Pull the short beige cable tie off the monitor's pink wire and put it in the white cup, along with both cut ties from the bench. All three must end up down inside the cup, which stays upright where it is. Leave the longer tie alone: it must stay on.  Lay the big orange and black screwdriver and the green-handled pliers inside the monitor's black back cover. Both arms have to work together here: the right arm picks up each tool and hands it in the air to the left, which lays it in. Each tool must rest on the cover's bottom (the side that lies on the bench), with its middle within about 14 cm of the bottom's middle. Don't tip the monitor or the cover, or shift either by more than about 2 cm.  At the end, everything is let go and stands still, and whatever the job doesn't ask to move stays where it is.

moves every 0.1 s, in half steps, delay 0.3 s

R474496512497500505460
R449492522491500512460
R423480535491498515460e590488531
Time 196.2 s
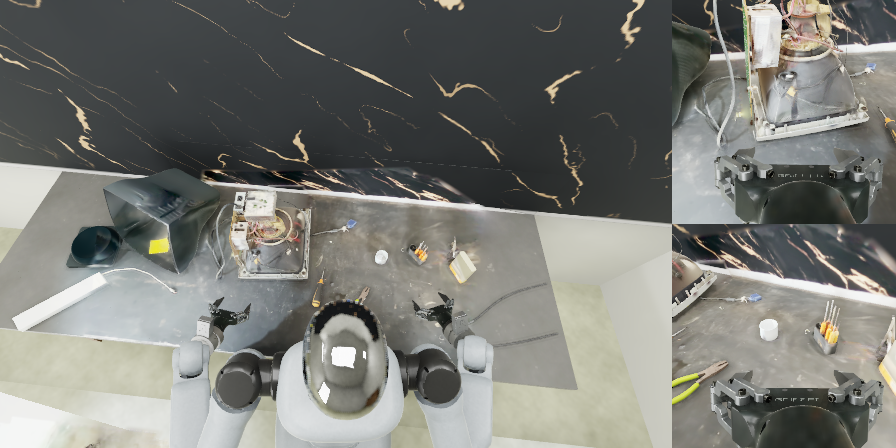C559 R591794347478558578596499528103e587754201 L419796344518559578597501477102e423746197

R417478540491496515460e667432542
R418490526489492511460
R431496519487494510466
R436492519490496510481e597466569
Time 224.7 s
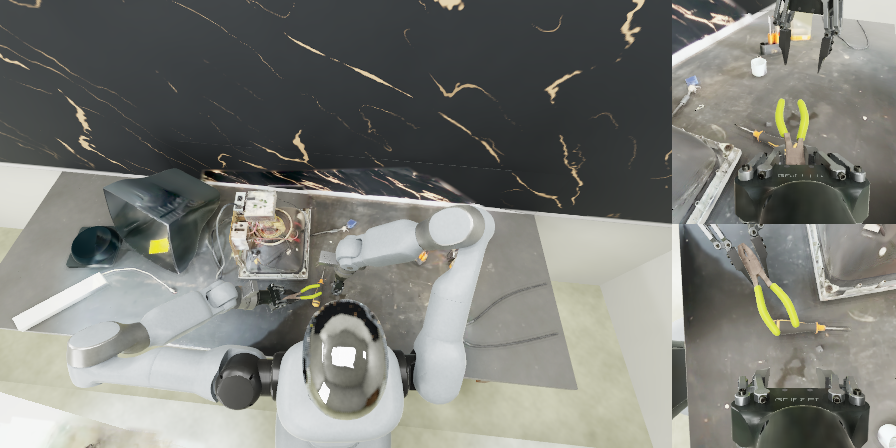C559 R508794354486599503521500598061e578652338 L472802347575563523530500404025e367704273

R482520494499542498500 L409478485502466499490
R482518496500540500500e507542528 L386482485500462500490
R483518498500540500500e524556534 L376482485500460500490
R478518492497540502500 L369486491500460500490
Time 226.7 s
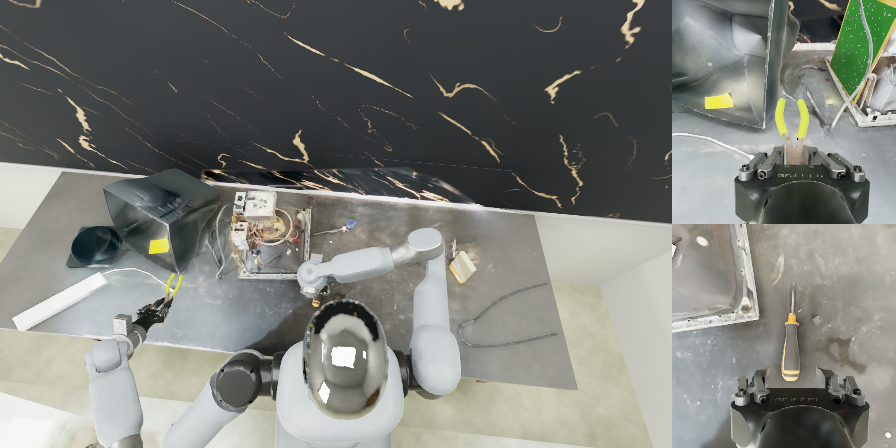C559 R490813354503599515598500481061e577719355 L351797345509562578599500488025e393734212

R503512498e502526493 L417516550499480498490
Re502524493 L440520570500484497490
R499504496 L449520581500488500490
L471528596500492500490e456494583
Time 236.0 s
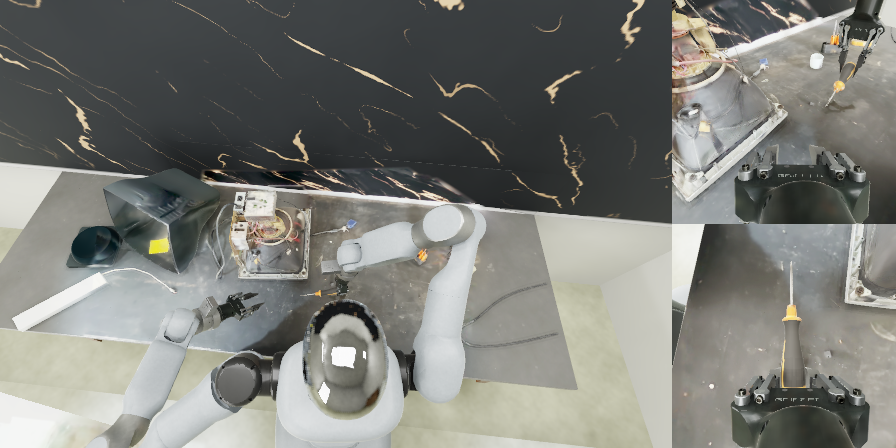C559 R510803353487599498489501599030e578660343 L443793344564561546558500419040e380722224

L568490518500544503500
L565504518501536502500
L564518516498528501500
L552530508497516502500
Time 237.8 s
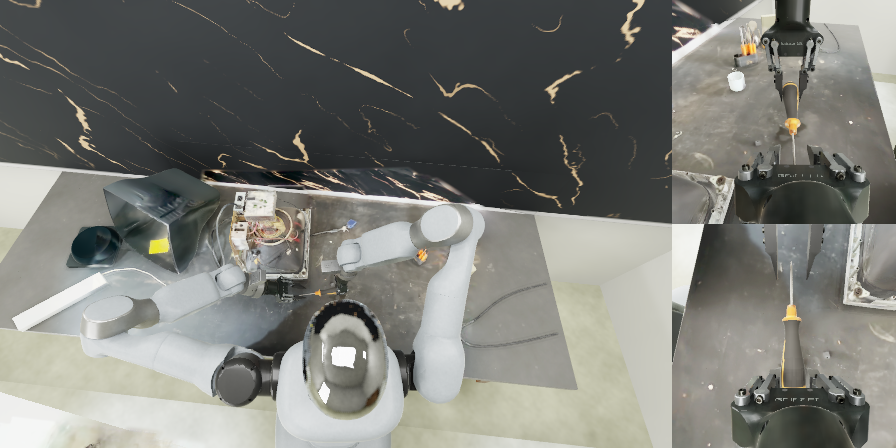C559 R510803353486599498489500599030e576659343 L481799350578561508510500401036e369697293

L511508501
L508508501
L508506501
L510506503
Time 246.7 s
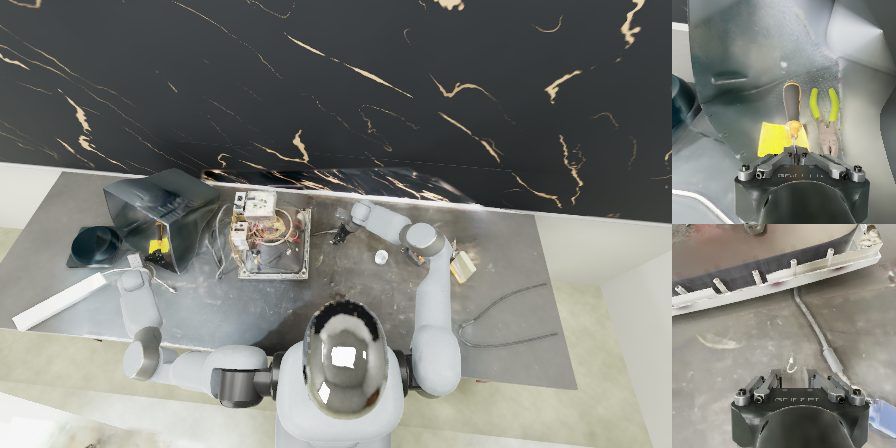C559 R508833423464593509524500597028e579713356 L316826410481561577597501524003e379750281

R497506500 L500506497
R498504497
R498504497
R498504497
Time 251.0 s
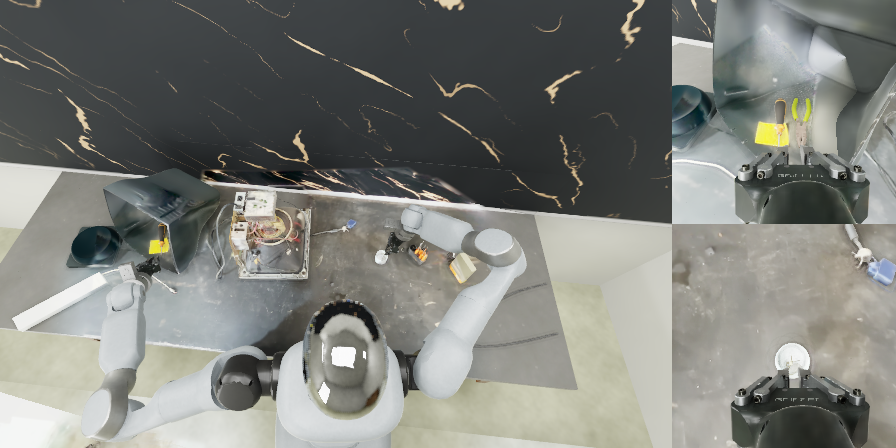C559 R563818400480598503516500599012e617691337 L329800388481561577597500524017e373733247

hold
R493516501
R486530501
R484536495
R489524496
R495520497
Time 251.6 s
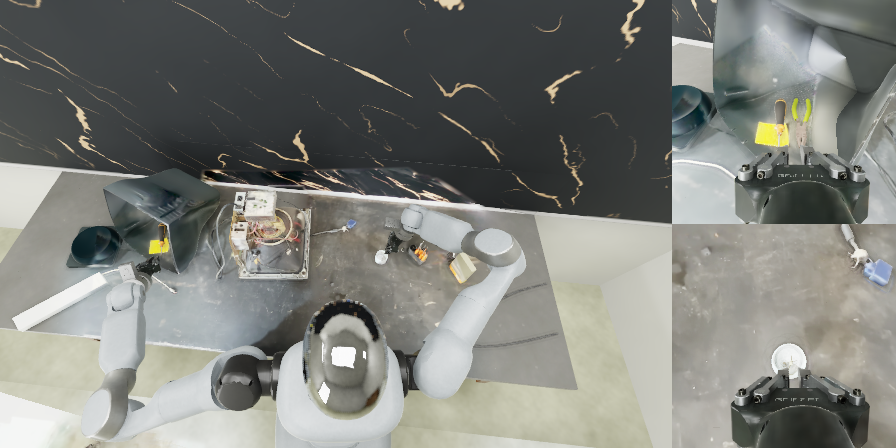C559 R563819402480598504516499599012e617692338 L329800388481561577597500524017e373733247

R496520498
R496520495
R498516497
R498516497
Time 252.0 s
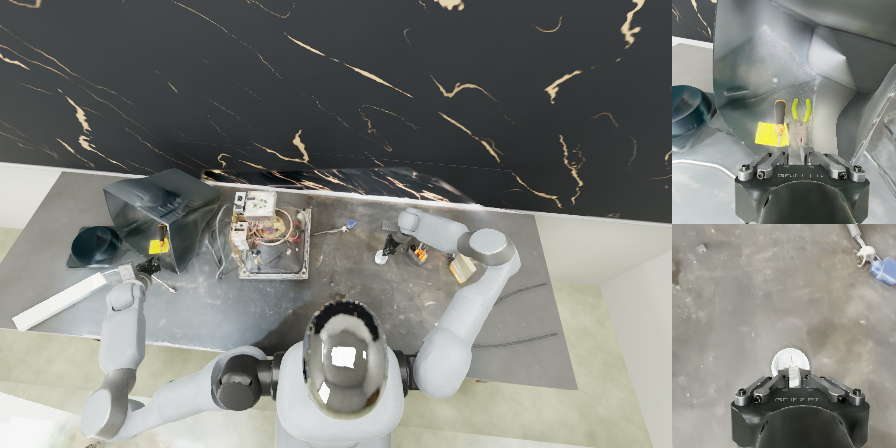C559 R561824401480598504516499599012e615695339 L329800388481561577597500524017e373733247

R496516498e487502510
R496516498e487502510
R500514497
R502508499499500498514
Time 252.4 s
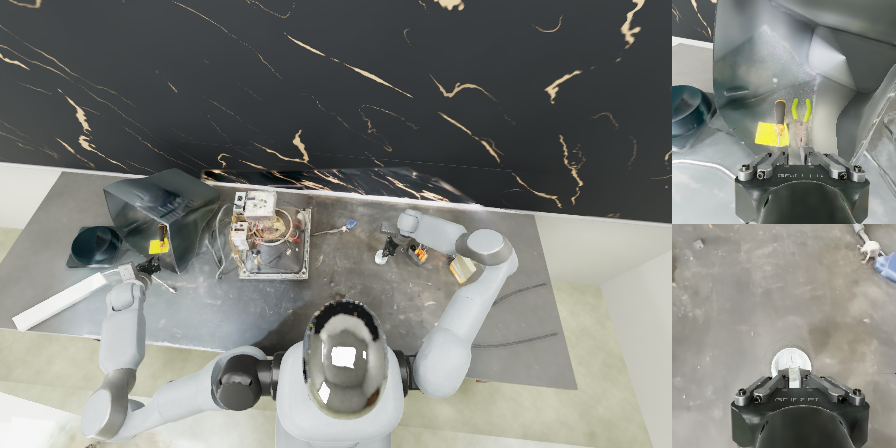C559 R561827401479598504516500599012e614696340 L329800388481561577597500524017e373733247

R501506494497500500507
R499504496498500501505
R499504496
R501504494
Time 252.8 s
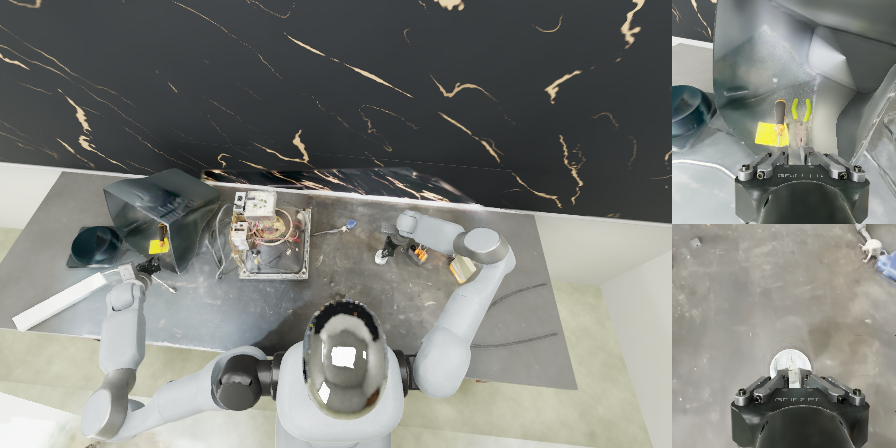C559 R561828402480598504516499599013e613696341 L329800388481561577597500524017e373733247

R502504496
R500502497
hold
hold
hold
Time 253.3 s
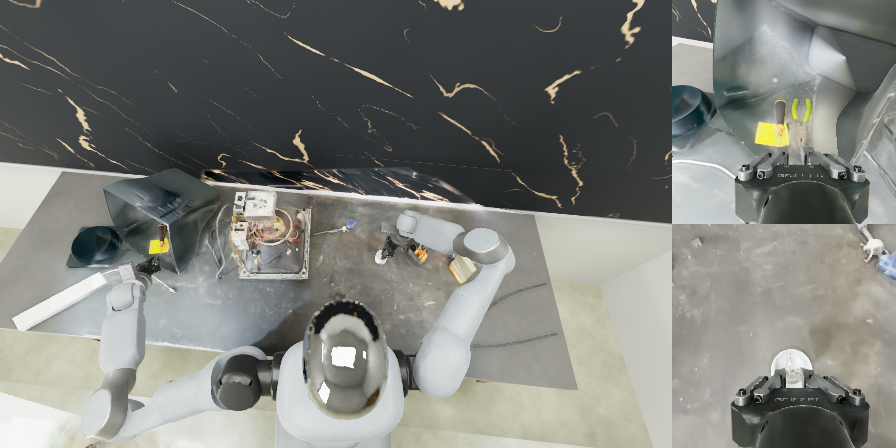C559 R561828401479598503516500599019e613696341 L329800388481561577597500524017e373733247

R504482499
R506464498
R521444507501500494512
R530436512500500490512
R558454536499500476509
R586476555496500460500
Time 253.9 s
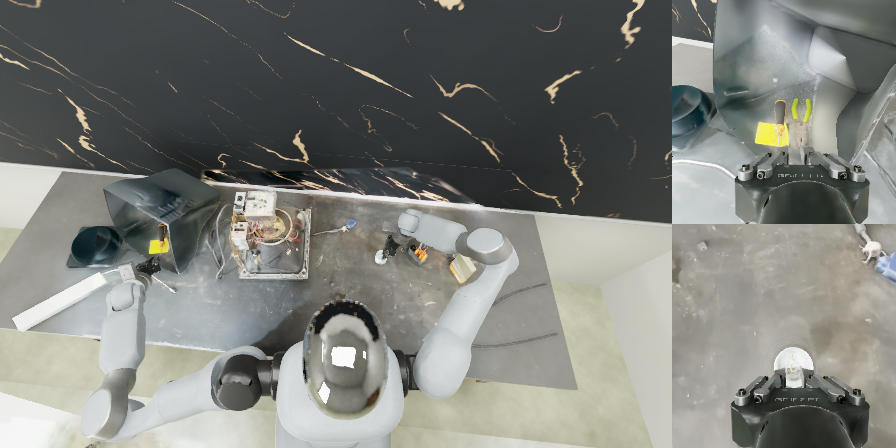C559 R562824400480598502516501599020e613694340 L329800388481561577597500524017e373733247

R592490565496498455500
R590492567495500458500
R563522542498502474500
R533548520500500487500
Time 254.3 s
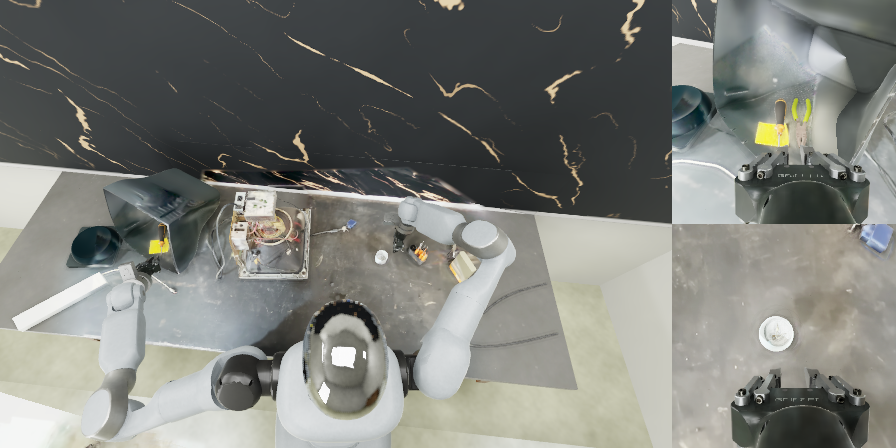C559 R575817407500600499515501599030e608688343 L329800388481561577597500524017e373733247

R516552501
R506542501
R502520503
R500506503
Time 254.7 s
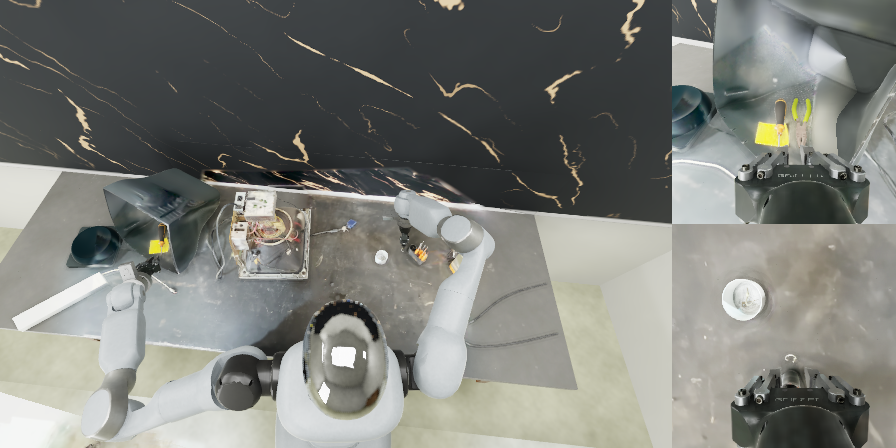C559 R586823413515599497516500599030e598692349 L329800388481561577597500524017e373733247

R499498506
R499498506
R498498504
hold
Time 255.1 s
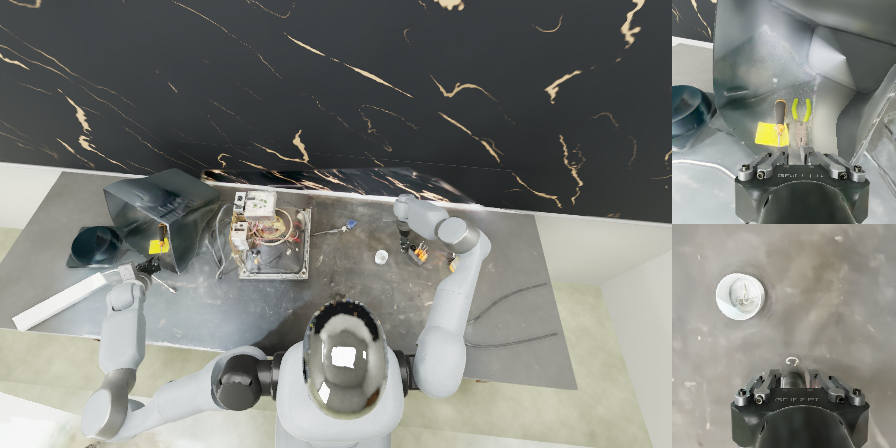C559 R587827413516599497516501599030e597695350 L329800388481561577597500524017e373733247

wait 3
R500512500
R502524499
R503528495
R502522496
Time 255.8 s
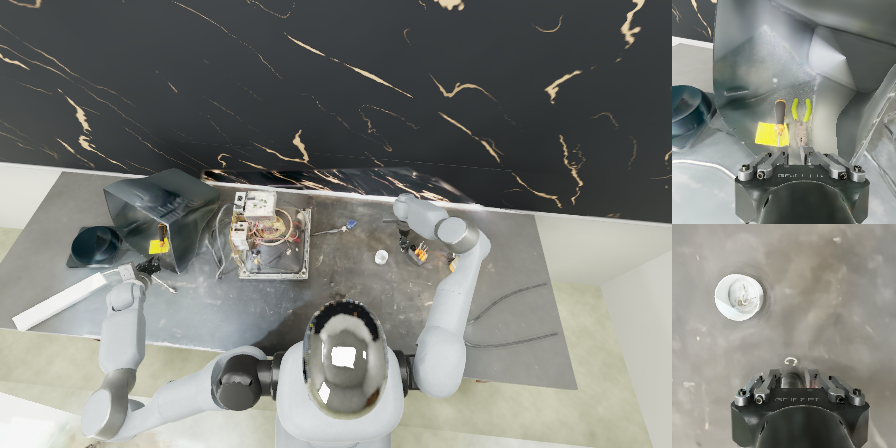C559 R586827413516599497516500599030e597696350 L329800388481561577597500524017e373733247

R500516497
R500516497
R500510497
R500510497e488498504
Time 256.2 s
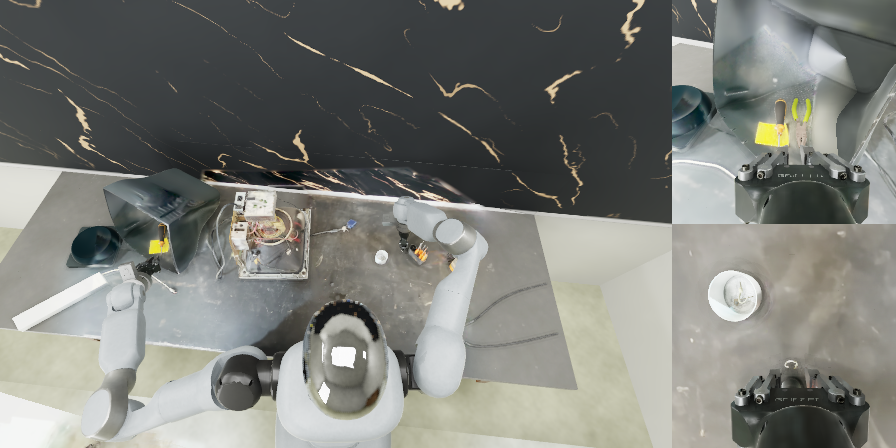C559 R587831413516599497515500599030e597698350 L329800388481561577597500524017e373733247

R500512500e487498505
R506510501
R506508501
R502506496
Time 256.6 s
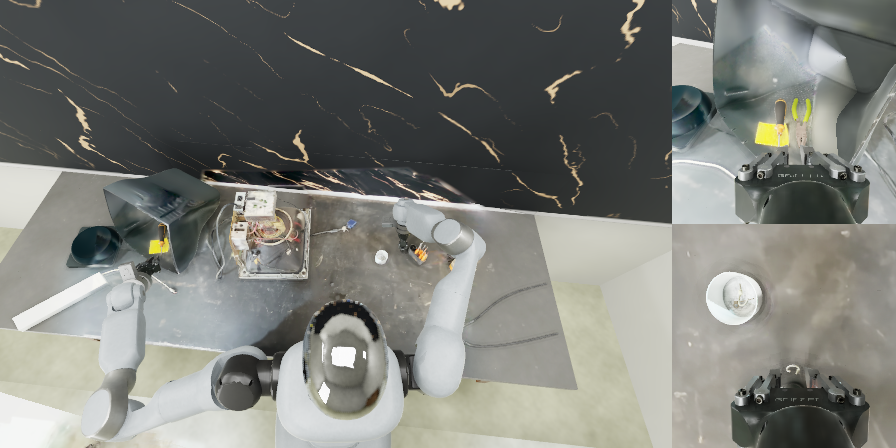C559 R586833413516599497516500599030e596699351 L329800388481561577597500524017e373733247

R502504496
R502504496
R502504496
R502504496
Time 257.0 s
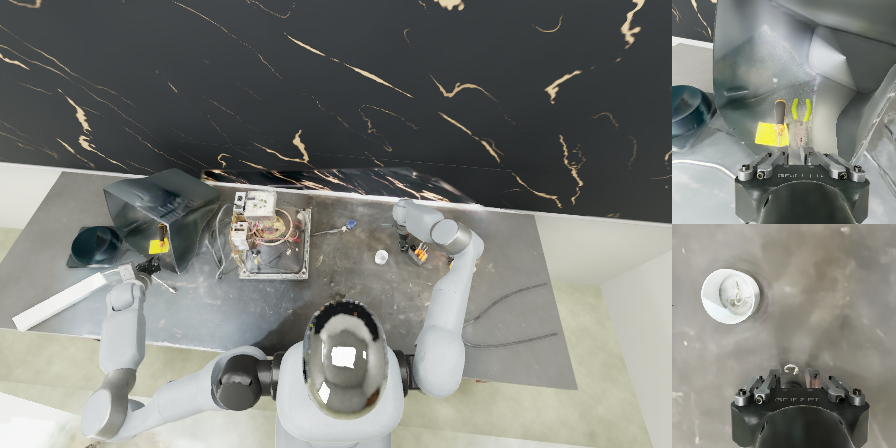C559 R587834413516599498515500599030e594700351 L329800388481561577597500524017e373733247

R500502497
R500502497
R500502497
R500502497
R500502497
R500502497
R500502497
R500502497
R500502497500500500470
R500502497500500500470
R502502496498500501480
R500502497498500501484
R502502499500500500484
R502502499500500500484
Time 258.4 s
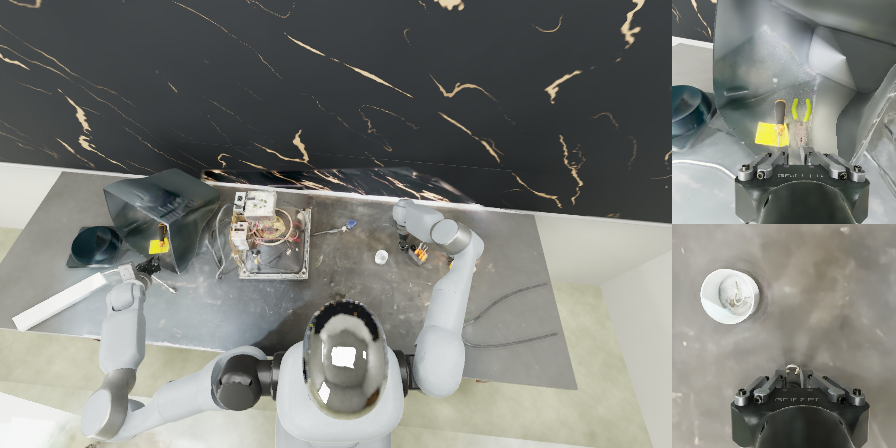C559 R587834413516599498515500599017e595700351 L329800388481561577597500524017e373733247

R497478500
R494454499
R487418505
R485398509
R453420489505500519490
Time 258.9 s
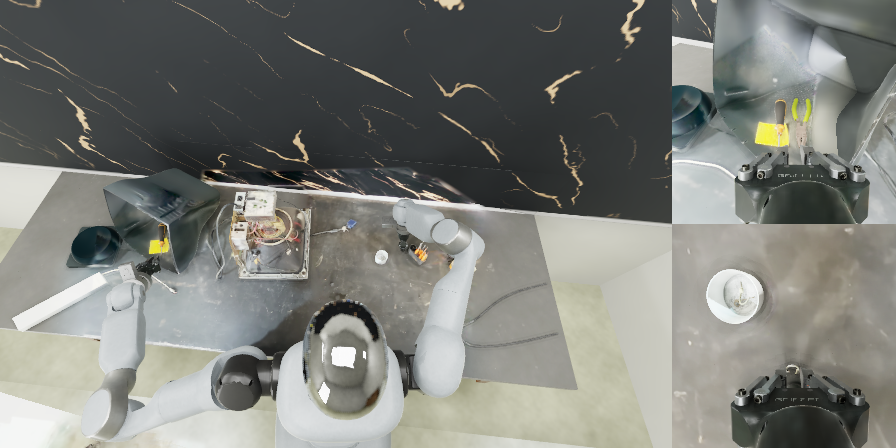C559 R587833412516599497515501599017e595698351 L329800388481561577597500524017e373733247

R426452467507500535490
R409478442507500545490
R395486437508500549490
R427500455504500535490
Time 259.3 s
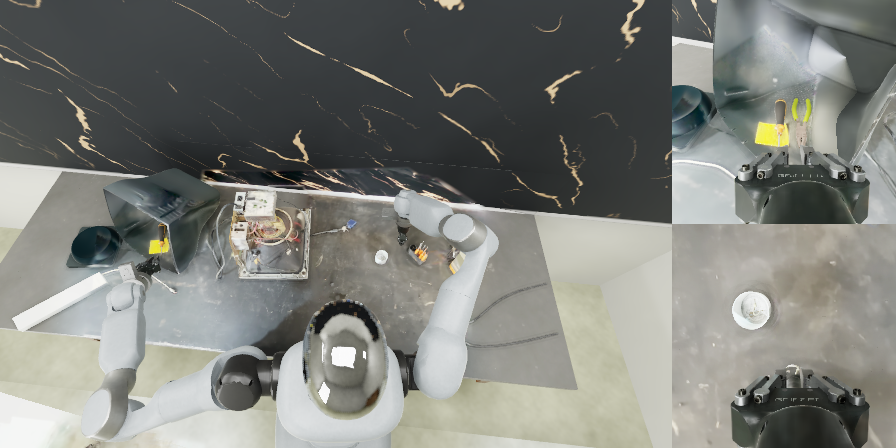C559 R580818411508600499516500599017e600687347 L329800388481561577597500524017e373733247

R461512480502498516490
R482510496
R493502501
R497496505
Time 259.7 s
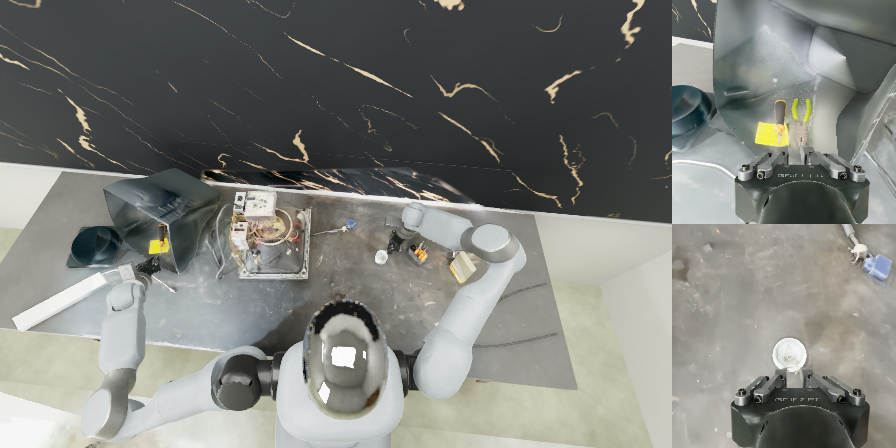C559 R564817401481598503516500599017e614687338 L329800388481561577597500524017e373733247

R497496505
R499496506
R499496506
R499496506
R500496503
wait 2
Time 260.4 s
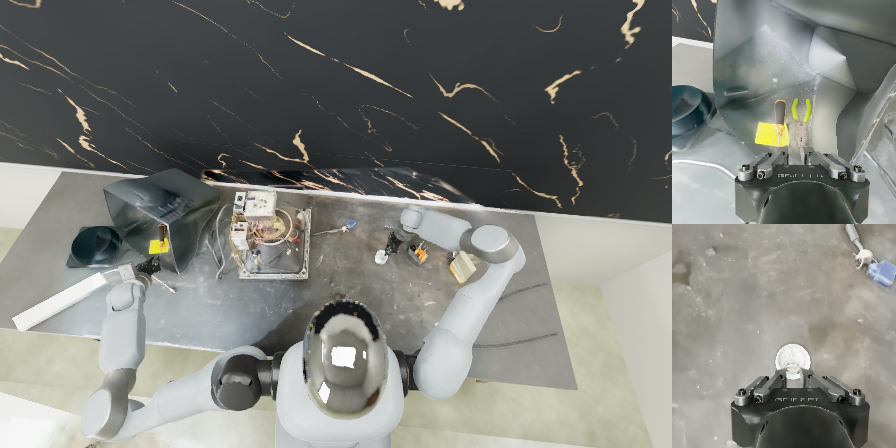C559 R563818400480598503515500599017e614688338 L329800388481561577597500524017e373733247

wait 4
R491514502
R487526503
R486532501
R490522500
R494518502
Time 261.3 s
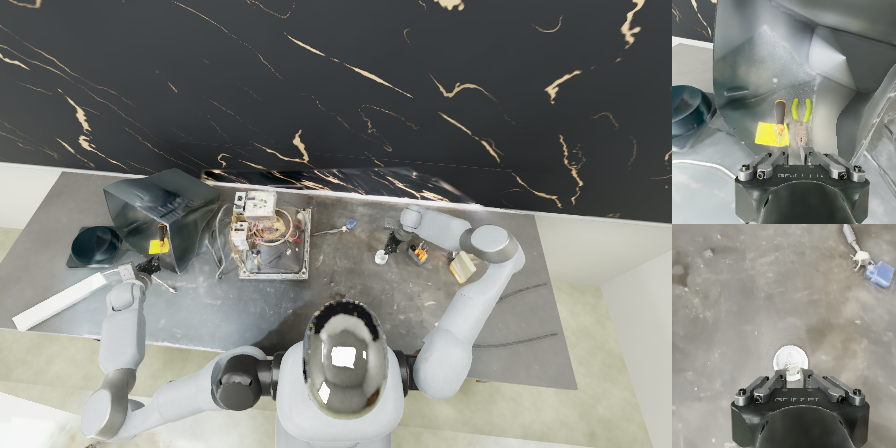C559 R562819401480598504515500599017e614688339 L329800388481561577597500524017e373733247

R498518501
R499518498
R499516498
R497516500
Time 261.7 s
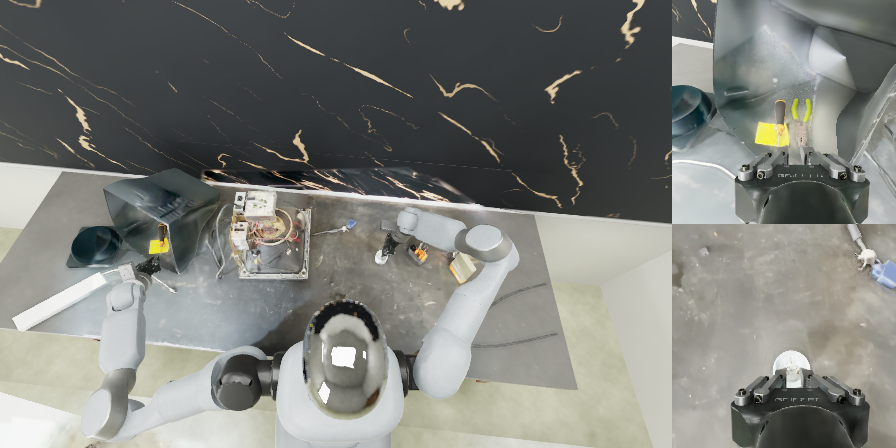C559 R560822401480598503515500599017e612691341 L329800388481561577597500524017e373733247

R498516501
R498514501
R500510500500500500514
R499506498500500500507
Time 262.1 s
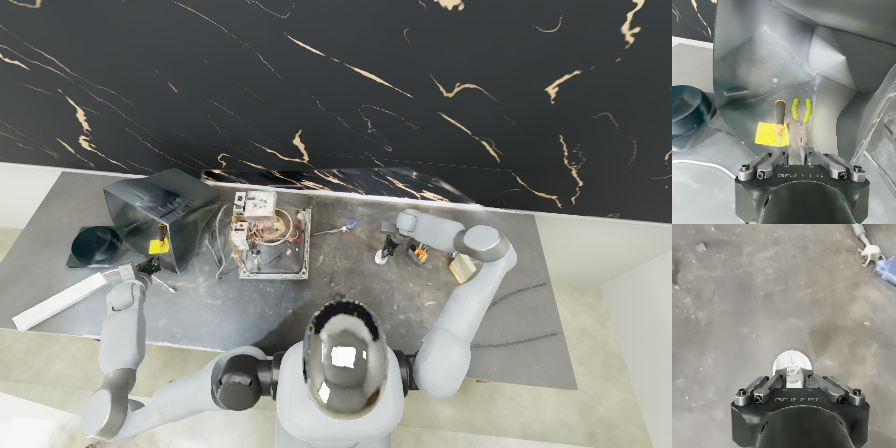C559 R560826401480598503515500599017e612693341 L329800388481561577597500524017e373733247

R499502498500500500505
hold
hold
hold
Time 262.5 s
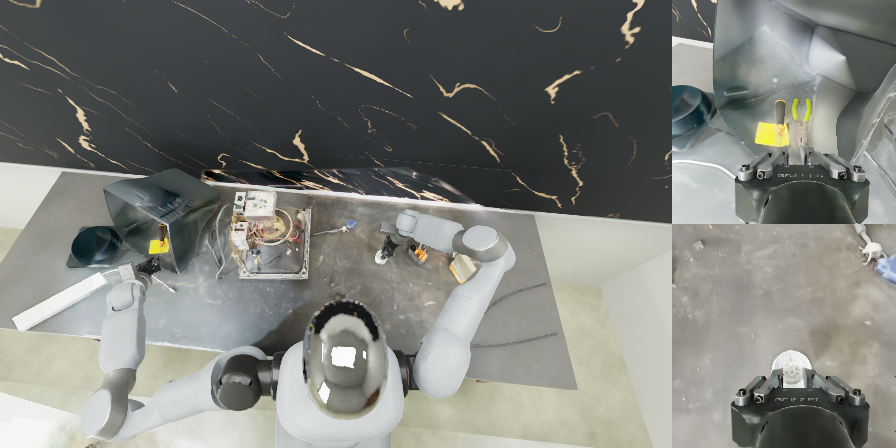C559 R560827401480598504515500599024e611693342 L329800388481561577597500524017e373733247

hold
hold
hold
hold
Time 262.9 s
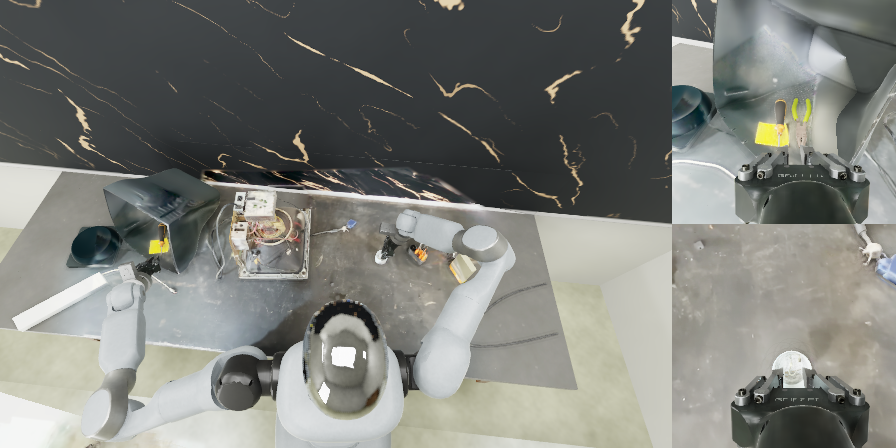C559 R560827401480598504515500599024e612693341 L329800388481561577597500524017e373733247

R503488500
R504472499
R513446500
R518430501
R520424502
R518424501
R516440501
